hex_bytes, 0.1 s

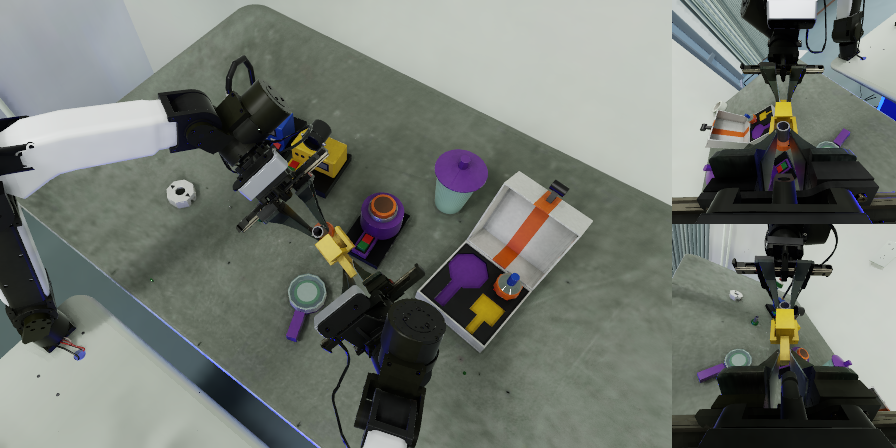R 25 632 286, -30 37 88, 75 -48 46, 12. L -23 610 343, 67 52 -53, -74 48 -47, 17. Camera 821, 0 87 50, 100 0 0

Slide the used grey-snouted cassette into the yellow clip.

800800800800800800FFF81C80682F7FA808802FA0
